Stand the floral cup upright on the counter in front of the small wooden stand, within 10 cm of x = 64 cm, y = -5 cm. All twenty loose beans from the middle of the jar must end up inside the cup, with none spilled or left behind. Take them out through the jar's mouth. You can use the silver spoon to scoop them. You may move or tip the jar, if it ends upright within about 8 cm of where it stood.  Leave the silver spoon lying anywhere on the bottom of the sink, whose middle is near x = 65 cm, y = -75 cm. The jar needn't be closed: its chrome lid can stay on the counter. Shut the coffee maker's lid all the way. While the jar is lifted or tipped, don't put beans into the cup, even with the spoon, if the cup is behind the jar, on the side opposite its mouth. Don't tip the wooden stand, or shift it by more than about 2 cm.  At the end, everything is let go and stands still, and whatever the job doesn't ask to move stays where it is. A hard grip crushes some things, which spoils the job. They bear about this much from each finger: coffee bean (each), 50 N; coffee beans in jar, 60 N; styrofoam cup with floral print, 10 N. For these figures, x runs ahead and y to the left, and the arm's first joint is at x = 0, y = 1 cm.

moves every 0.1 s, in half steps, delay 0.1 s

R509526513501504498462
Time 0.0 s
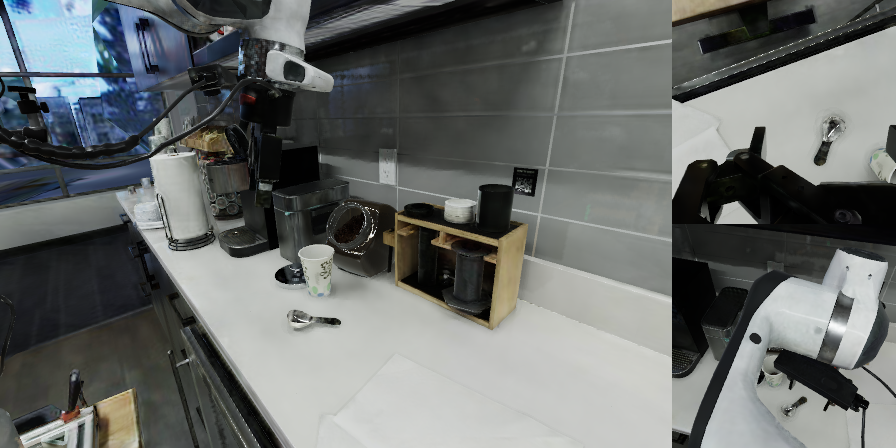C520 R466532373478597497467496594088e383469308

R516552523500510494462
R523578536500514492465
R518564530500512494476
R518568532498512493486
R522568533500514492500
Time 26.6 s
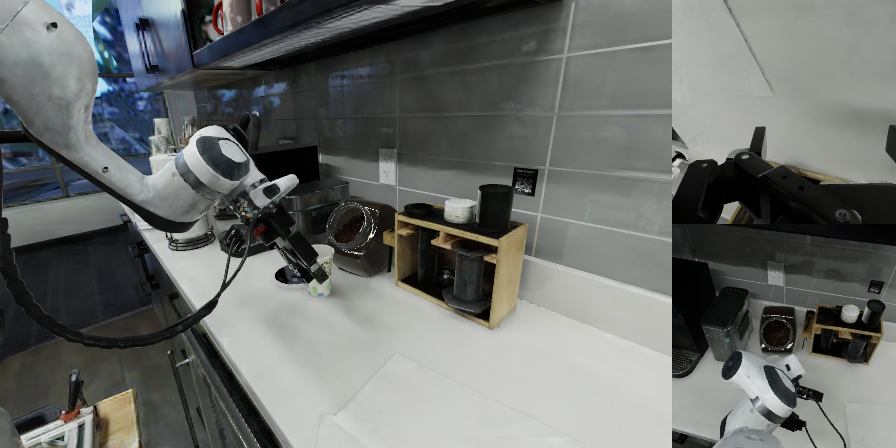C520 R487578388557580481466544583088e389468317

R456464544511508474500
R455464548514508473500
R454464553518508472500
R445464561521508471500
R461466549515506475500
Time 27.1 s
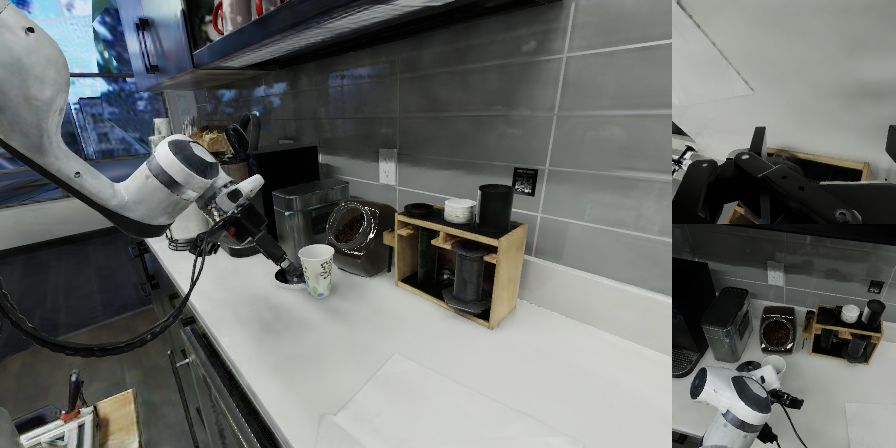C520 R474578396565575486476537590088e384468315

R467466559517506476500
R471468573522506473500
R473472582524506474500
R477482597528504475500
R485490606529504477500
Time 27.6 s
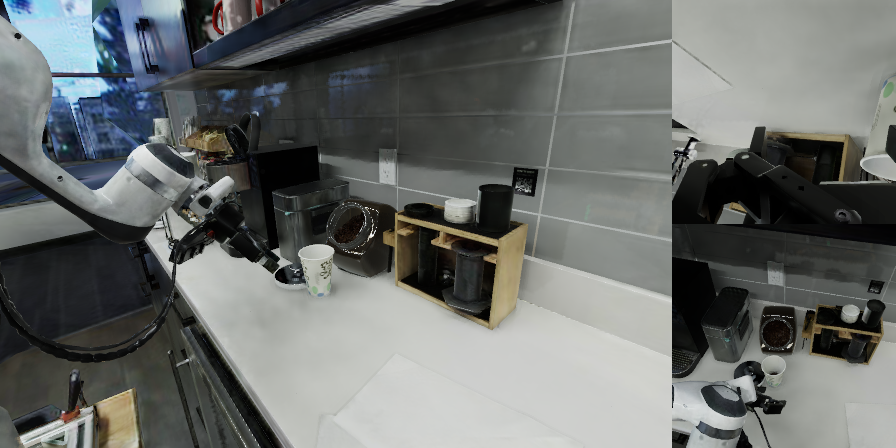C520 R464577406573568495484525596088e382469316

R494494610529502479500
R502492596523502484500
R508494590520502487500
R511494584518502488500
R512492582518500488500
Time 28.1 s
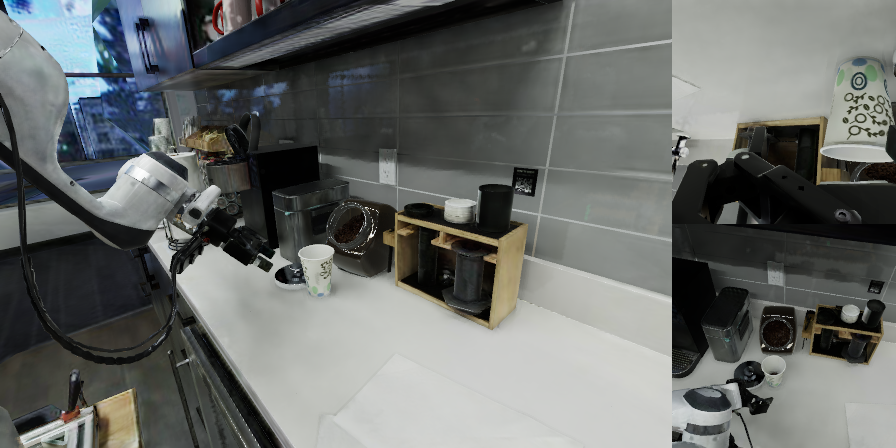C520 R461579415577564502487512598088e385469321

R511492578516500488500
R510490574513500489500
R512488568512500489500
R511486565512500489500
R511484563511498491500
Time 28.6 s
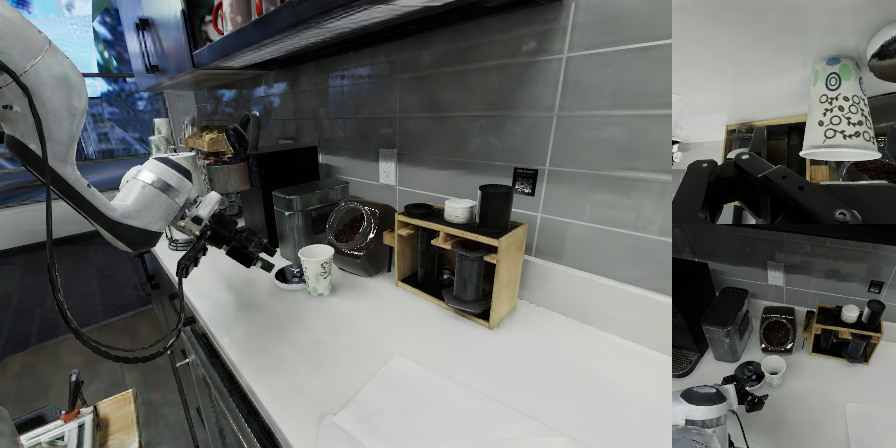C520 R461582422579561507488505599088e389469325

R511484563511498491500
R510484561509498490500
R511482555509498490500
R511480551507498491500
R512478547505498491500
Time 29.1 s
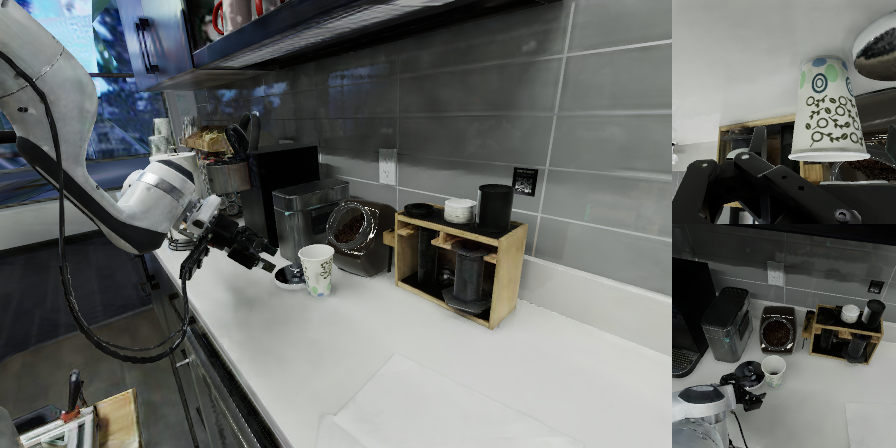C520 R461583424579560509488502599088e391470328

R510476544504498493500
R510476544504498493500
R510476544504498493500
R510480538504500493500
R507488527
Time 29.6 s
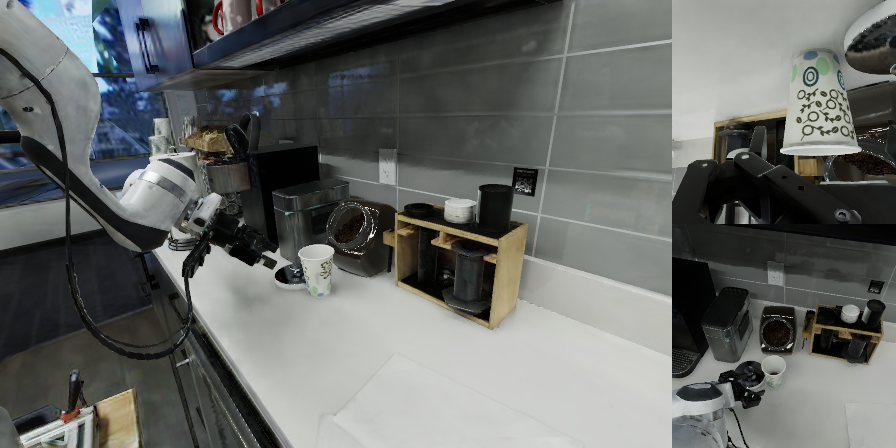C520 R461581428581558510487500599088e392470329

R506496516
R503500505
hold
R501498496
R499496496
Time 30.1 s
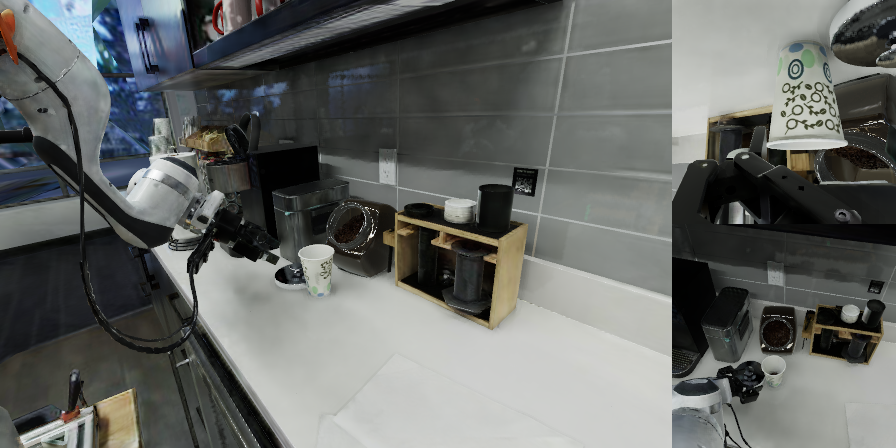C520 R462581430581557510488500599088e393471331

R499496496
R499496496
R499496496
R499496496
R499496496
R499496496
R499498496
R500500494
R500500494
R499502496
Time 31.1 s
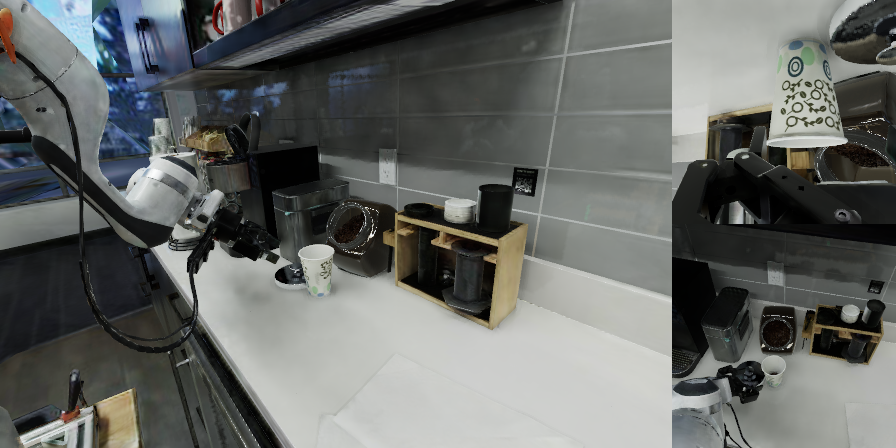C520 R462580430581557510488500599088e393471331

hold
hold
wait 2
R515524500
R529548500
R543564504
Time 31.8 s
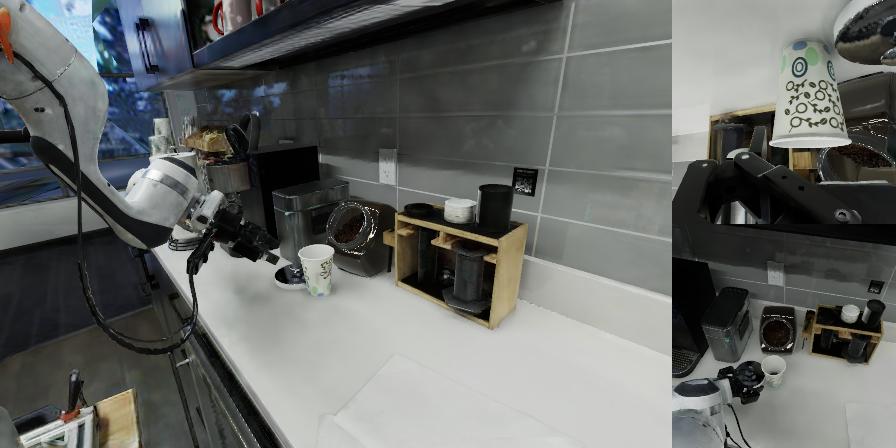C520 R463580429582557510488500599088e394471331

R552578508
R556572514
R559560521
R545542525
R540528528
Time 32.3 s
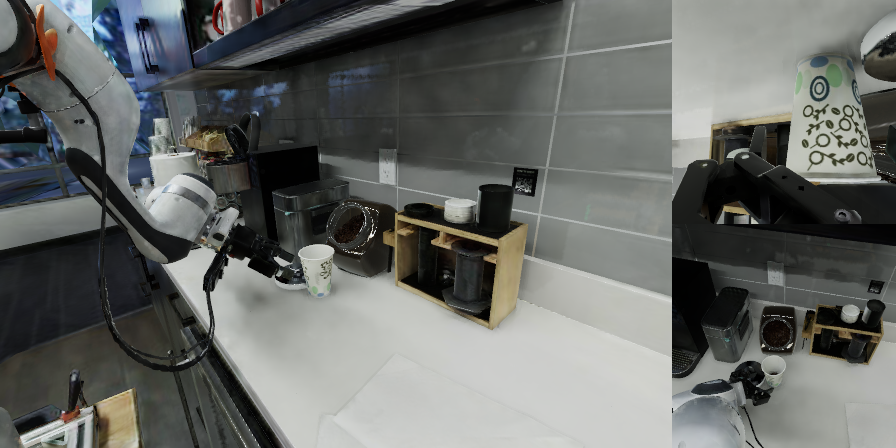C520 R472590427582556509488501599088e401473336

R535522529
R532516528
R530516525
R529518523501496504500
R527518522501496504500
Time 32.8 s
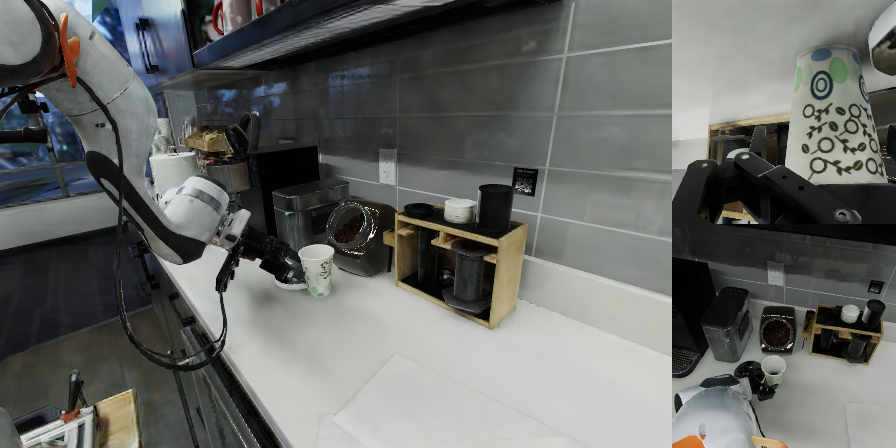C520 R477591429583555509489501599088e405474338

R521518521500496506500
R521518521500496506500
R521516521500496506500
R525516522499494504500
R521516521499494504500
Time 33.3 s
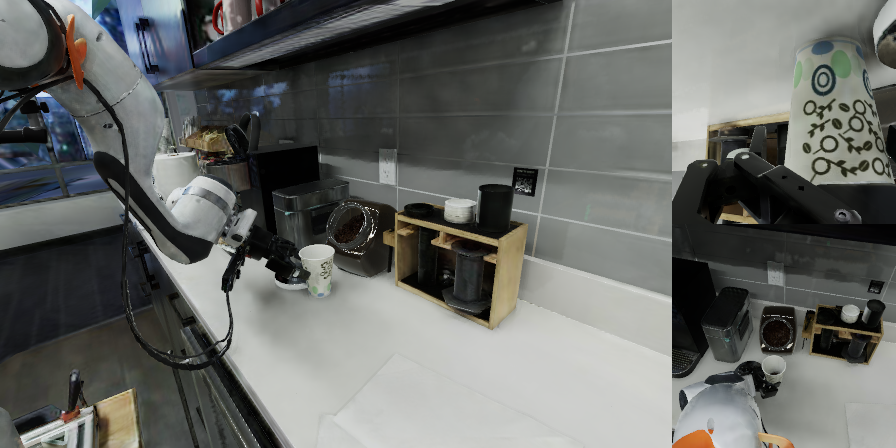C520 R480591429583556509490500599088e406475338

R515518519499494504500
R509518519498496506500
R507518519498496506500
R507516519498496506500
R506518516498496506500
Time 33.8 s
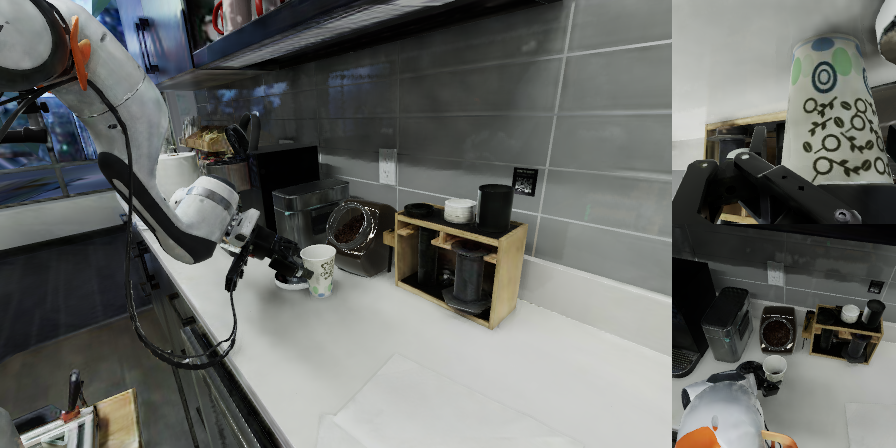C520 R481591430582556509489500599088e407475339

R506516514499496504500
R506512510
R502506507
R499500504
R497496503
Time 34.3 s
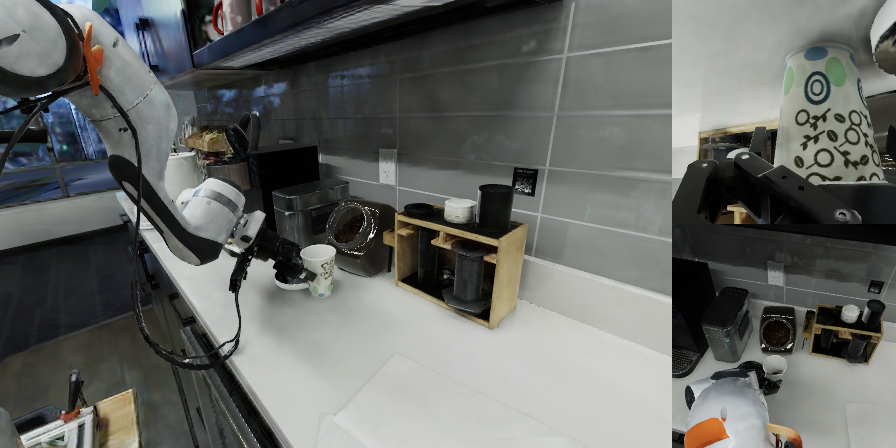C520 R483593431581558510488500599088e409476340

R496496501
R496496499
R497496497
R499496498
R499496496
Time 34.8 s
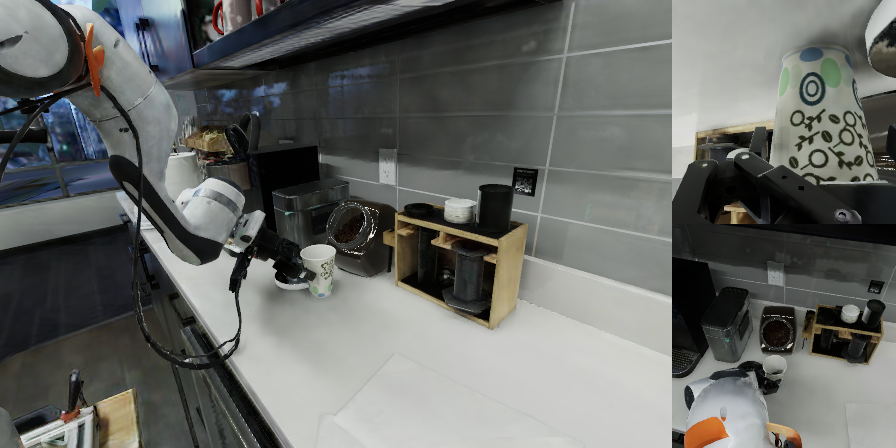C520 R482593432581558511487500599088e409476340

R499496496
R499496496
R499496496
R499496496
R499496496
R499498496
R499498496
R499500496
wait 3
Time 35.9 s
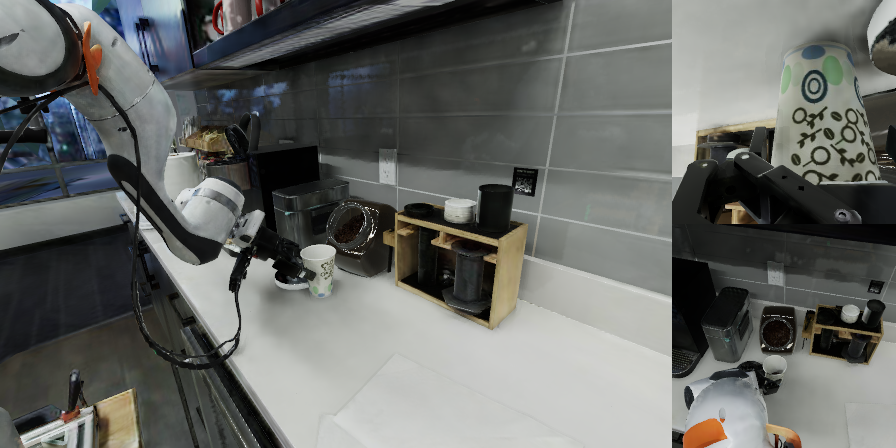C520 R482593432581557511487500599088e409476340

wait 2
R510496501
R518492501
R524488503500500500495
R526484505500500500495
R521480508
R516476511
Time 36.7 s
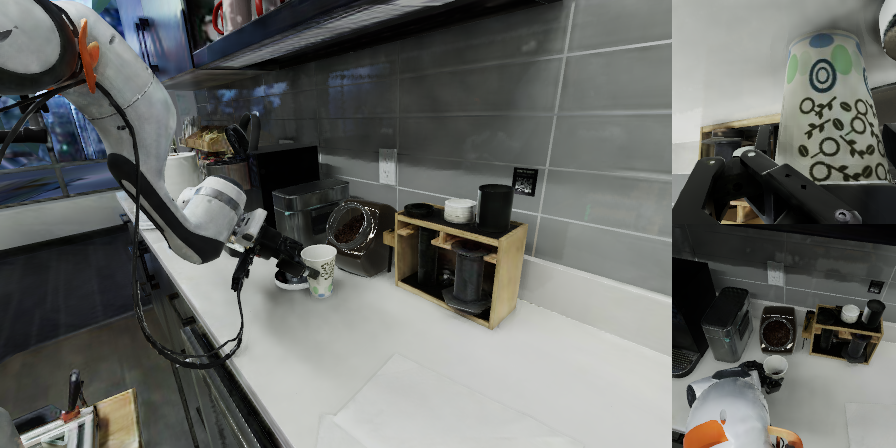C520 R485591430582556510489500599082e408476339

R512472510
R508468509497496503500
R504466507496498505500
R503466505498498508500
R503476505498498508500
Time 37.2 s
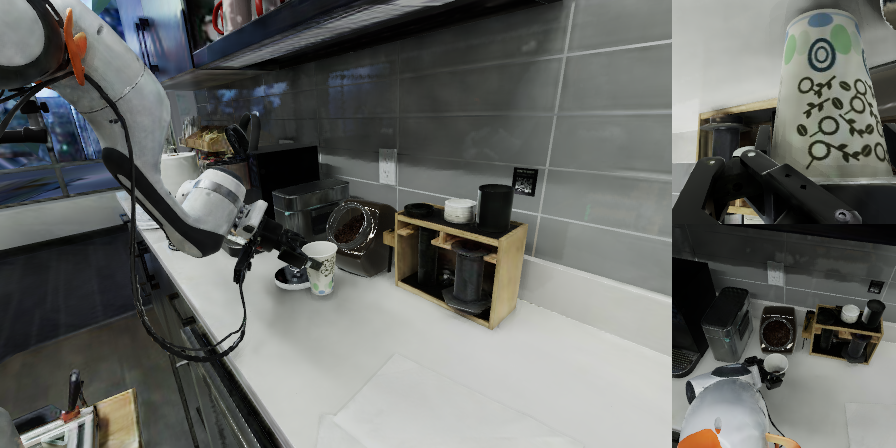C520 R486585431583555510488500599082e406475338

R503486505498498506500
R503498503498498506500
R503504503498498508500
R501506502496498507500
R501506502496498507500
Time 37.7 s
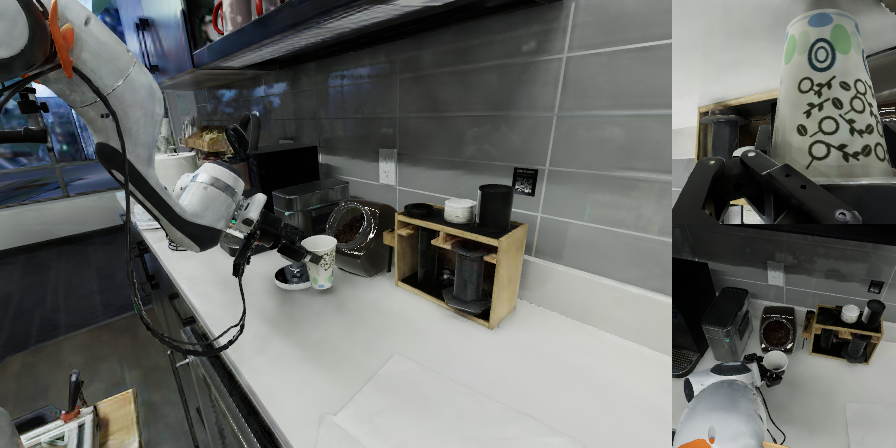C520 R486582431583555510488499599082e405474336

R503504503498498506500
R503502505
R503500505
R501500504
R499500504
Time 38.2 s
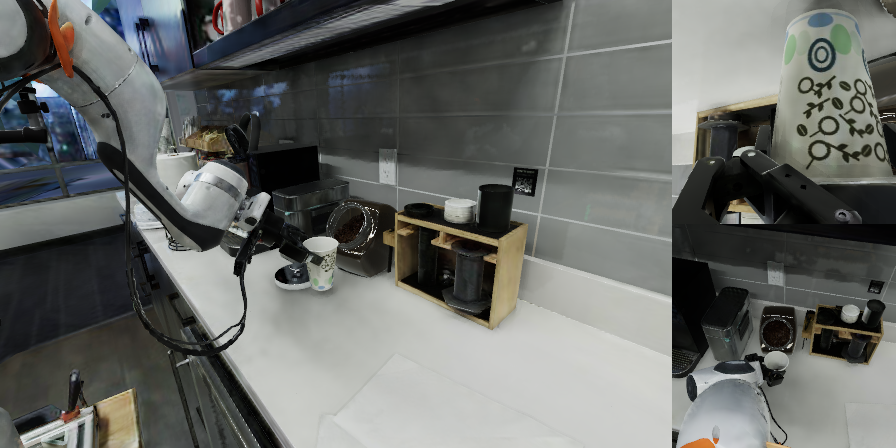C520 R487583431581558511487500599082e405474336

R497502503
hold
hold
hold
hold
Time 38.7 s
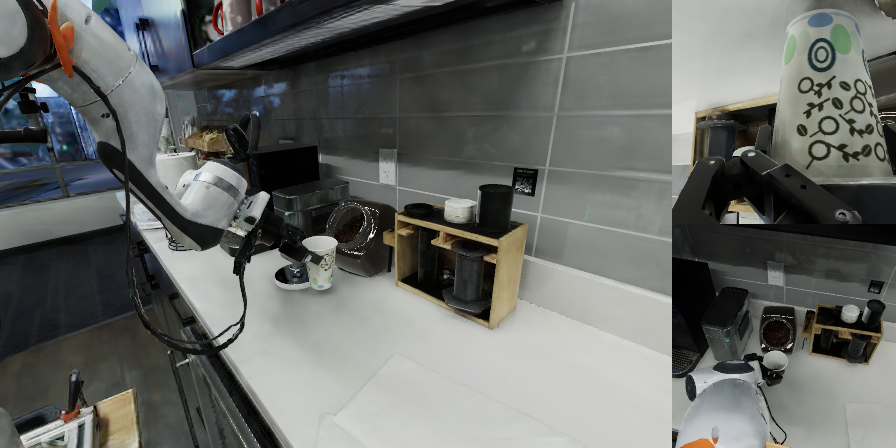C520 R486583432581558511487500599082e405474336

R474502489500492500500
R446502478500484500500
R444500476498484499500
R431492466499480496500
R422486461502476494500
R425486462504478495500
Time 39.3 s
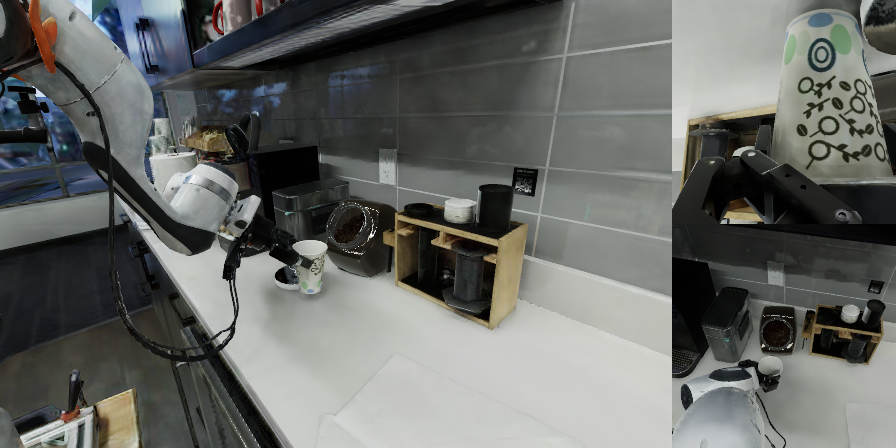C520 R477585430578560518477501597082e400472332

R418486460504476495500
R410484464504474495500
R409484468505474495500
R404484473505472495500
R400484478505470495500
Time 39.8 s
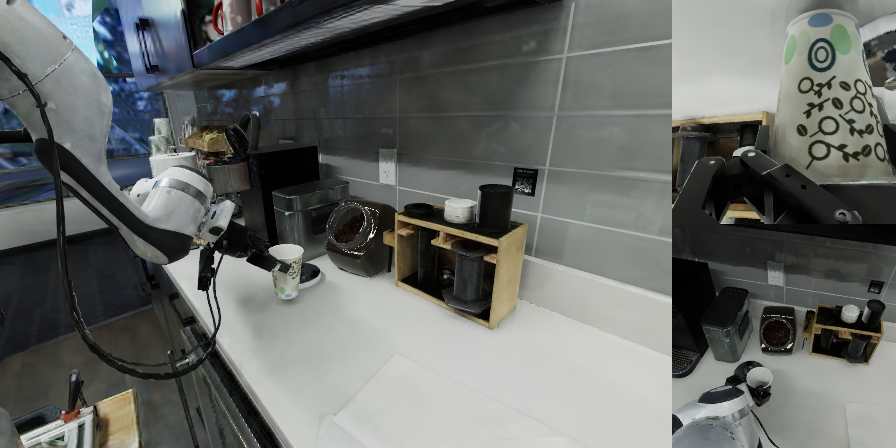C520 R462585427574560530462501592082e391470325

R403484483505470495500
R401484491505470495500
R399484498505470497500
R403486504505470497500
R403486512505470497500
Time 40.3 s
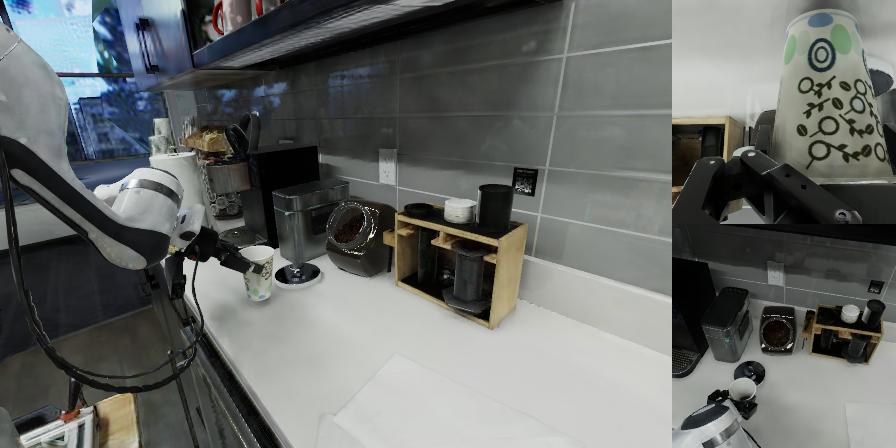C520 R446585427568560543446501584082e383469319

R403488518507468498500
R409490522507470498500
R409492528506472500500
R411494535504474499500
R419494535504476499500
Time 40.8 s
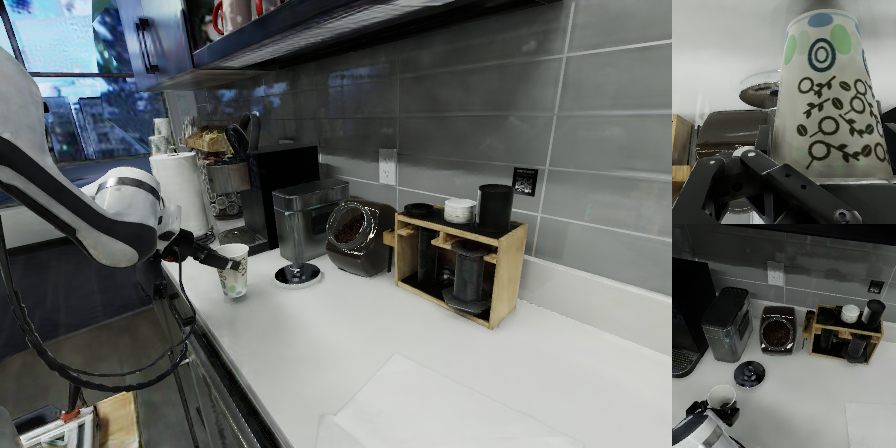C520 R430584432559559555431502573082e379469316

R421498544506480500500
R420502554506484502500
R436506550506488502500
R444512551504494501500
R453516547
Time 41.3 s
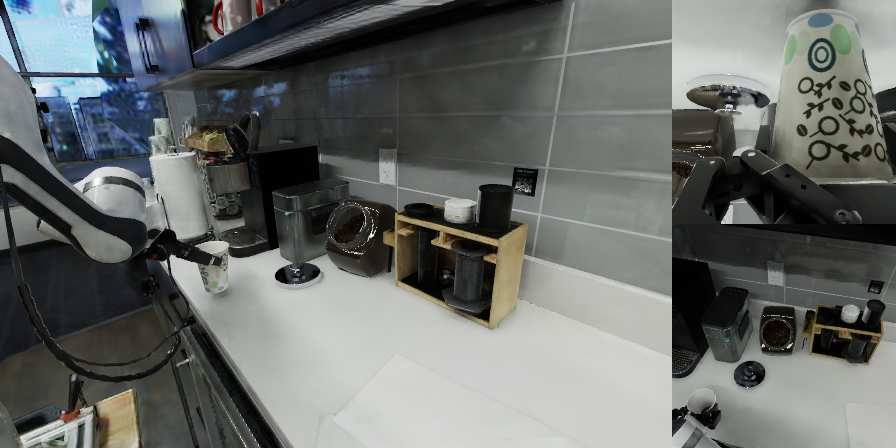C520 R415584439552558562423502564082e380469318

R458516544
R461518541
R469518535
R477518529
R481514524
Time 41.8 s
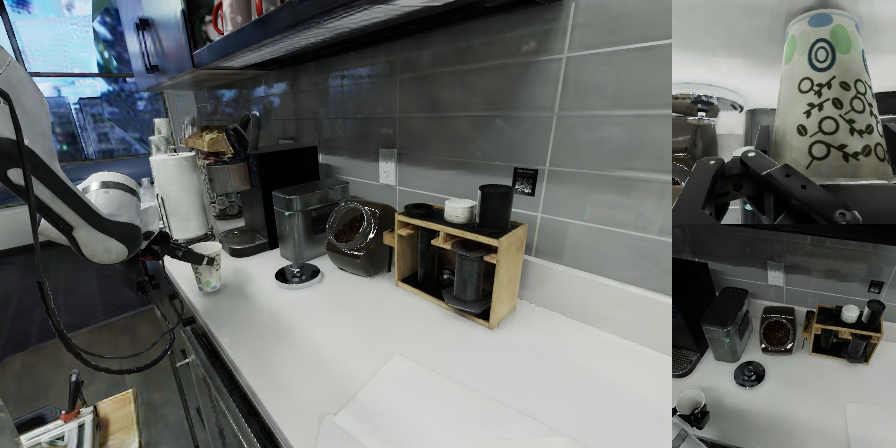C520 R409587444552559562423501564082e383469324

R486514521
R486514519
R487516515
R487516515
R488512513
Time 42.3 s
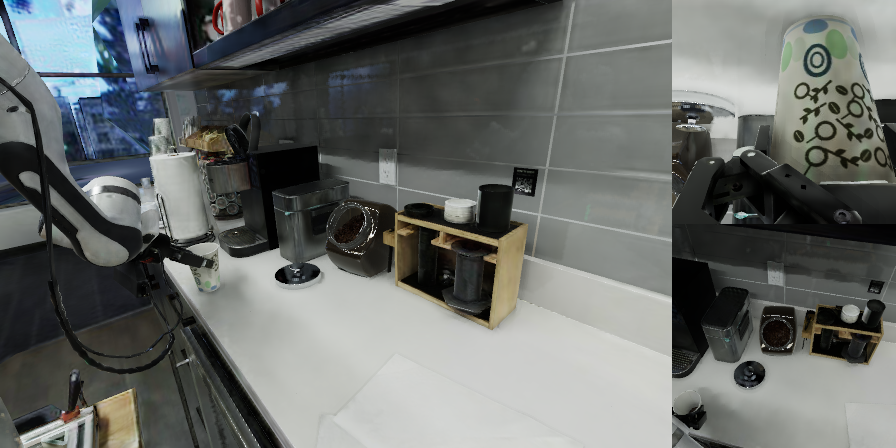C520 R407590446552559562423501564082e386470328

R490506512
R493502509
R495498509506500500500
R496496507506500500500
R496496507
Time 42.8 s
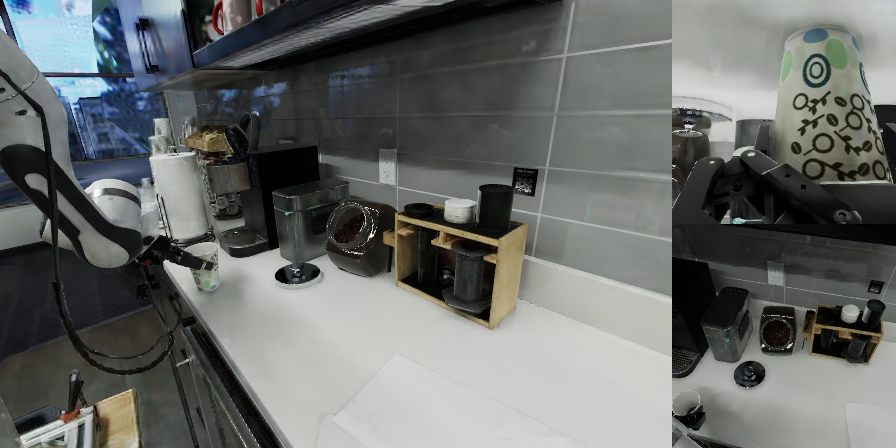C520 R406591447552559562423501564082e387470330

R499498504
hold
hold
hold
R500500500500500500505
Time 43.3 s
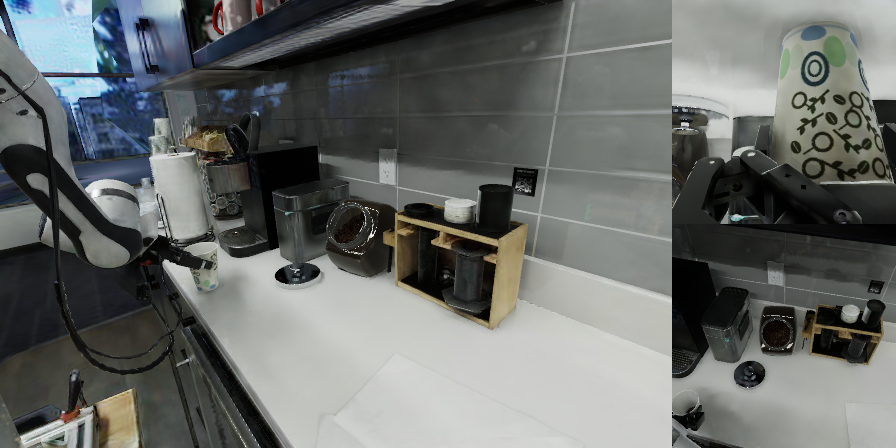C520 R406591448552558563423500564082e387470330

R498500499500500500505
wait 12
R496504493
R491506487
R481508478
R476510468
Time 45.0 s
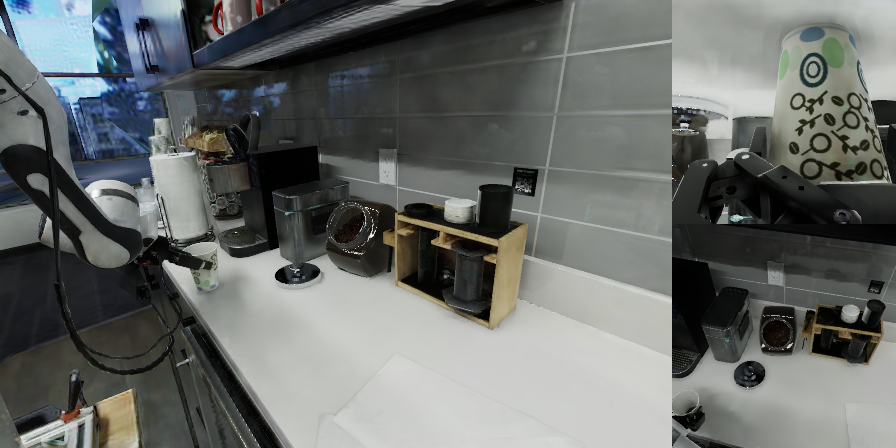C520 R405592448552558563423499564088e386470329

R467504453
R463498442
R465476426
R469454412501504496500
R481454428504504495500
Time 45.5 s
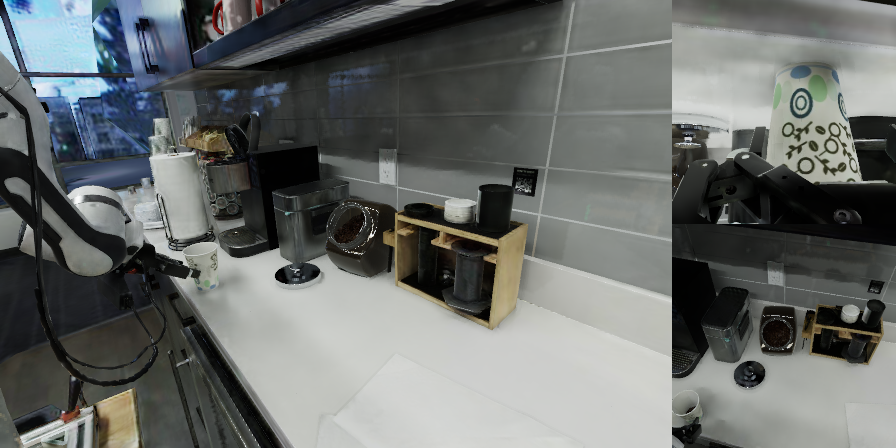C520 R399594441551559562423499564088e383470326

R503432424504504495500
R525418420502506494500
R561410417501510496500
R587400421501514496500
R598414434503514497500
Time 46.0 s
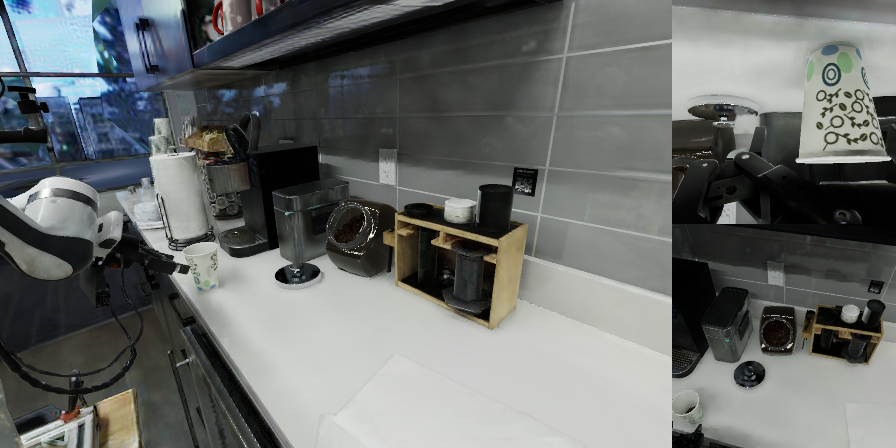C520 R404581429557557559428500570088e373470306

R596432448501514498500
R591452459500512500500
R564472472497508503500
R567480484496508505460
R574480490494508507460
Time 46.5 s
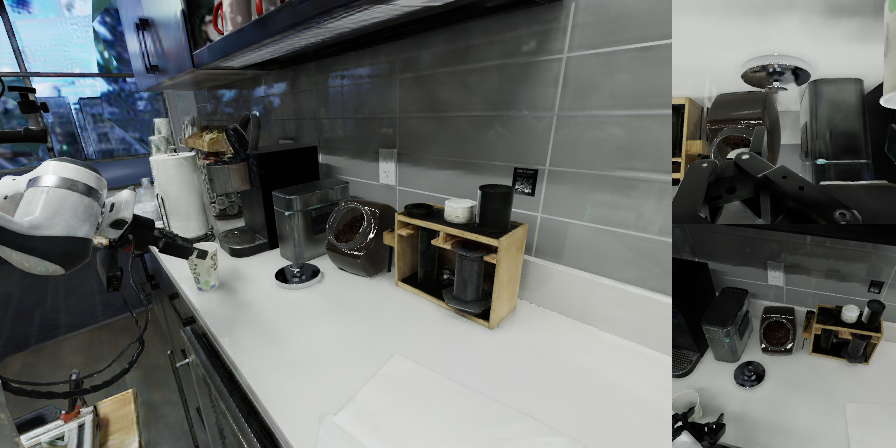C520 R419572423563555554435500576086e369473294

R585476495494510507460
R566478500496508507460
R568478509496508507470
R572482516495510509480
R583482522493512510490
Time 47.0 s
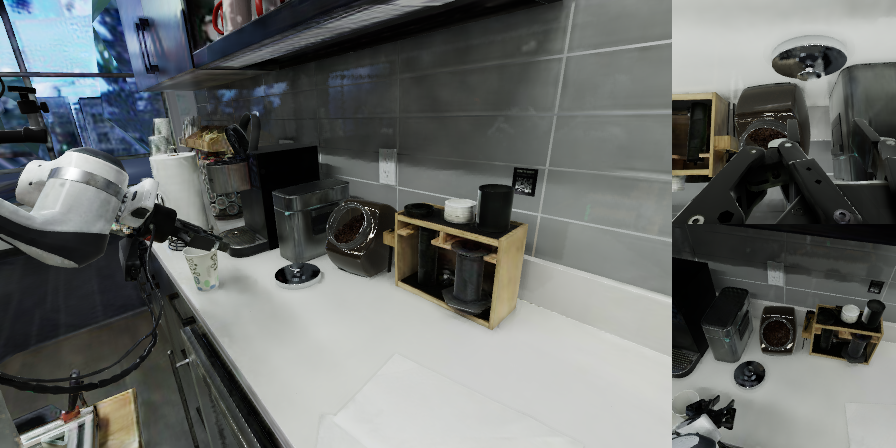C520 R432568421567557548442499582039e370472295

R571488520493508509500
R574490523493508509500
R579490522493510509500
R591484524493512510500
R575486521493510509500
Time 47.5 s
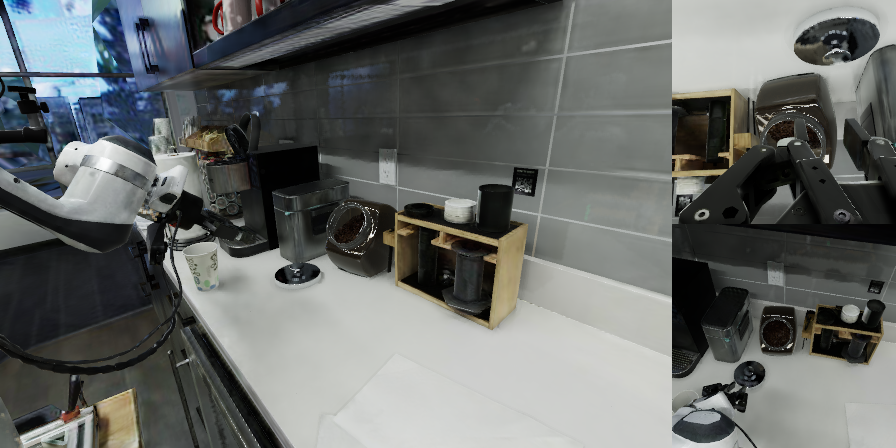C520 R446564423568561541450498586033e374470301

R579486522494510507500
R583486522494512507500
R596482521494514507500
R580486519494510507500
R582486519494512507500
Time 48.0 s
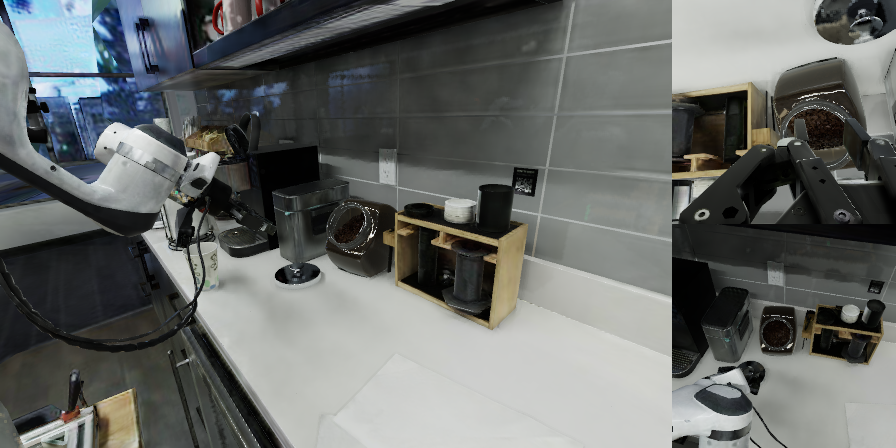C520 R462561426569565533458498591033e381469308

R586486520492512506500
R596482521492514506500
R580484519495510505500
R583484522492508506500
R588484521490508507500
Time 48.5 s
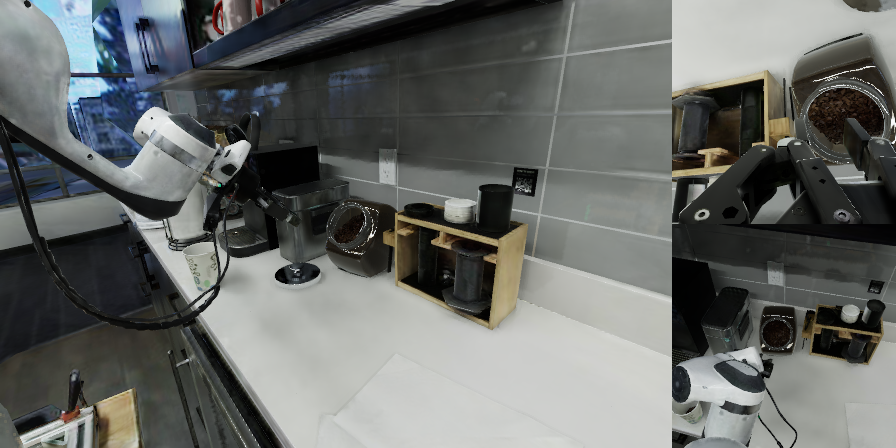C520 R474558428569567526466498594033e387468314

R588482521487508509500
R590482526483500510500
R589484530476492512500
R581488531469480514500
R572490531465470515500
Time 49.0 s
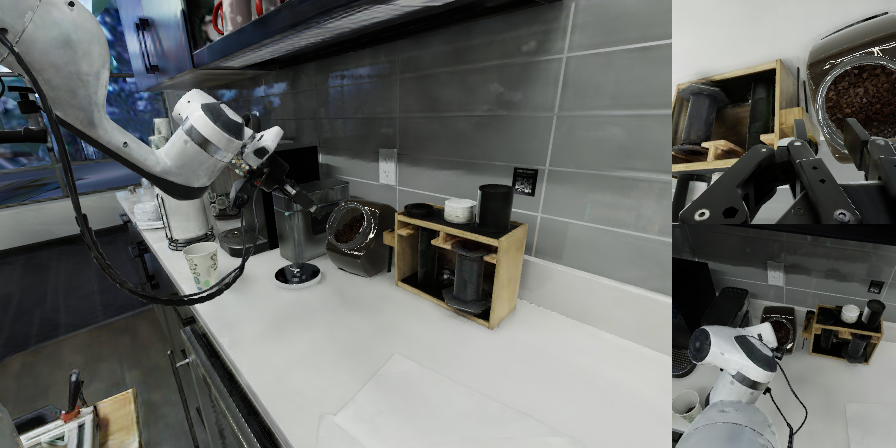C520 R488555431565573519468505594033e394469321

R562494532465462515500
R558496531467458515500
R554500530470454517500
R554502530472452517500
R543502523480464511500
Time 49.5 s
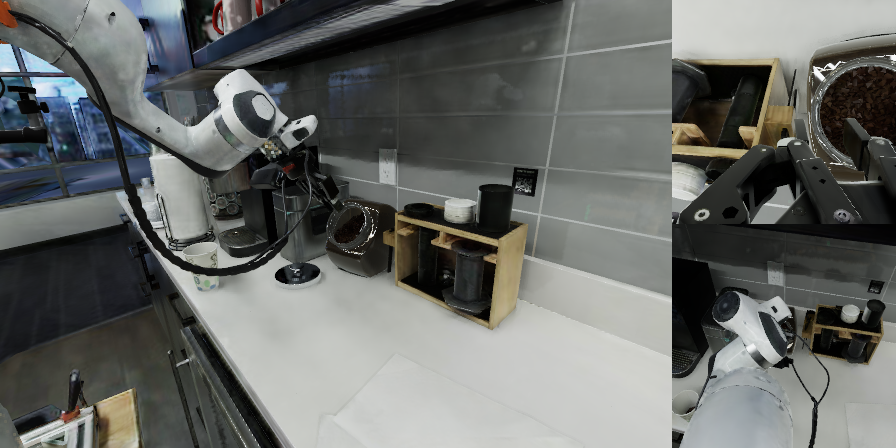C520 R497554435553583517446518582033e401471328

R542502520485466510500
R539504517487468509500
R537502515489468509500
R532500511492476506500
R530498511493478504500
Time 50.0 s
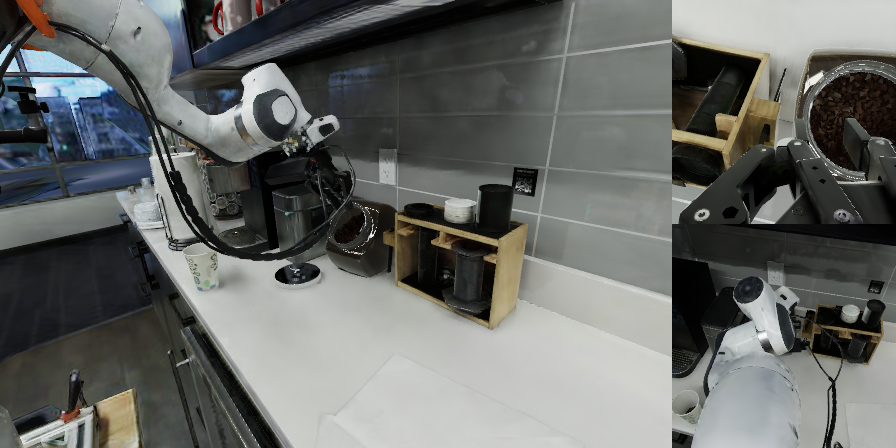C520 R503556439543588520428521566033e406473333

R528500510495478505500
R528498510494478507500
R531498509494476507500
R531498509495478505500
R525498507497484503500
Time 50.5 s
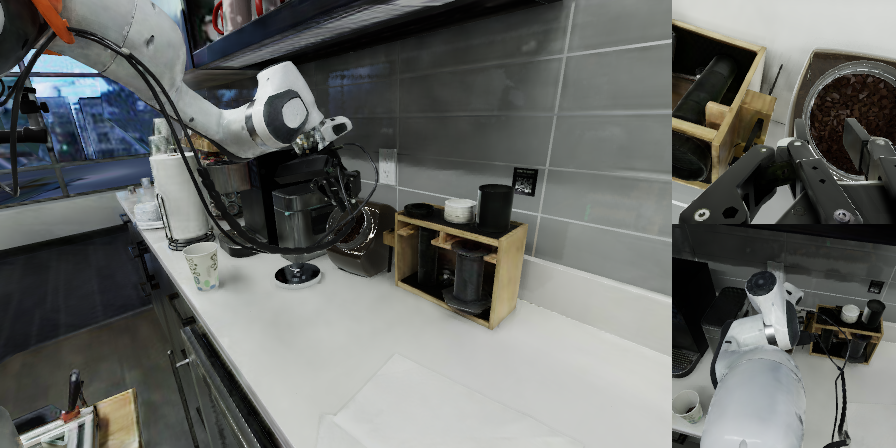C520 R505557440539590521420521557033e409474334

R517496505499490504500
R513494504499494502500
R510492503
R510492501
R510492501
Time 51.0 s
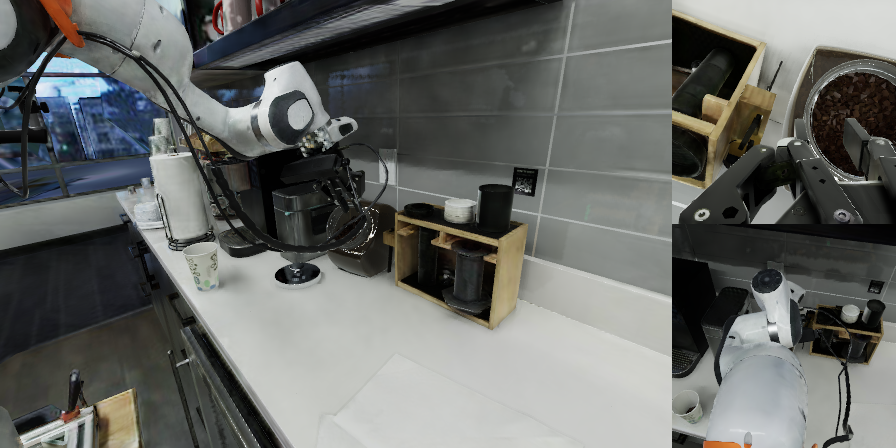C520 R506558441537590522418520553033e410475336

R510494501
R508496500
R504500501
hold
hold
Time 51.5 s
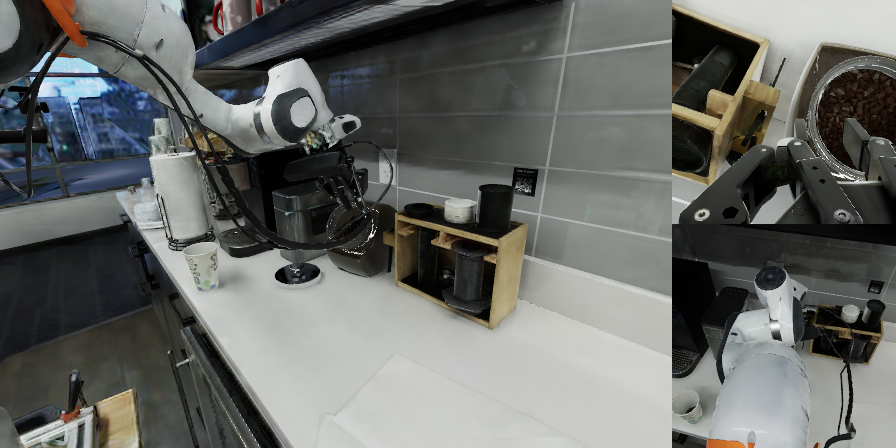C520 R508557441536590523417520552033e411475336

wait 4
R510516507
R522534517500504500500
R531550523
R536554527
R535544524
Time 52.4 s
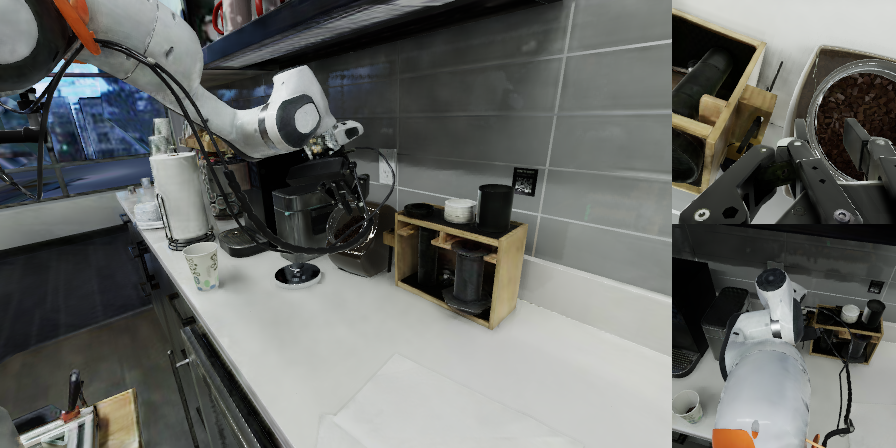C520 R509561442535591521417519552033e413477338

R533534522503504497500
R530524519504504495500
R526520518504504495500
R523516515504504493500
R521516512504504493500
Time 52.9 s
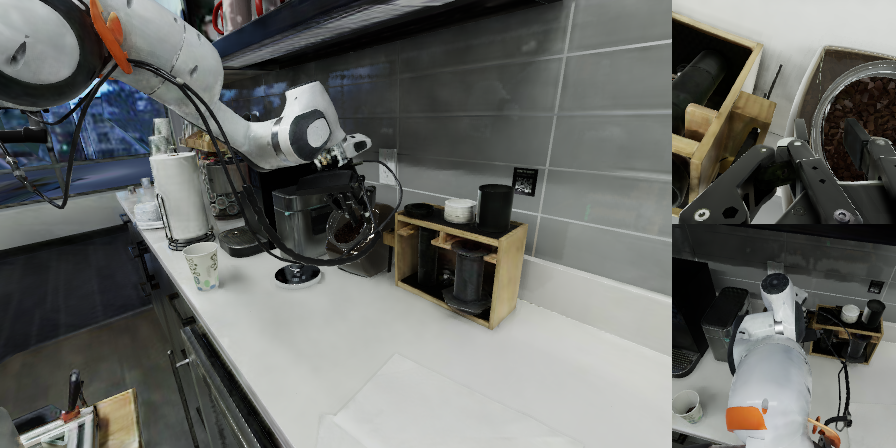C520 R512568445533592521417518552033e418480342

R521516512504504493500
R520516510504504493500
R520514510504502493500
R518510509502502492500
R516504509502502492500
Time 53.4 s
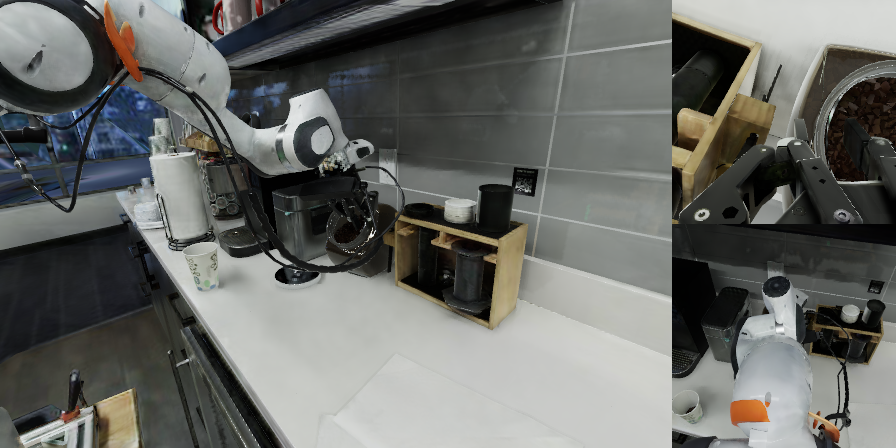C520 R514571446533592521417518553033e419481343

R515500506502502492500
R513498506502502492500
R511498505502502492500
R509500505504502495500
R503502503
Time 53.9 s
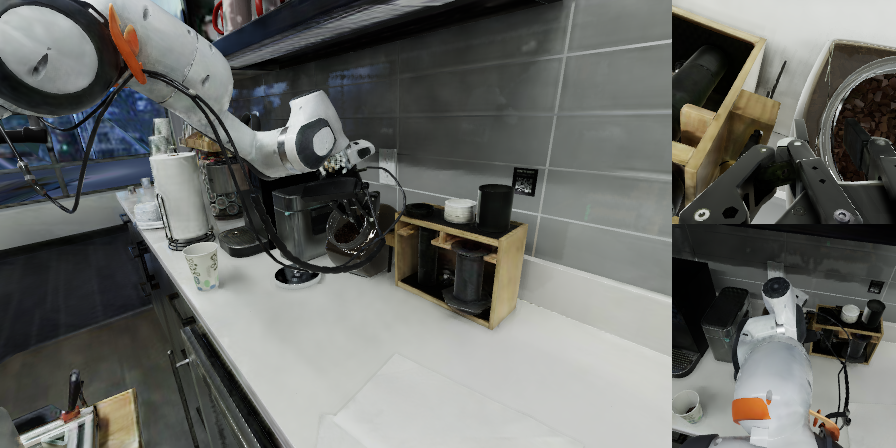C520 R515571446535591521418520553033e420482344

hold
hold
R494500498
R494500498
R495500496
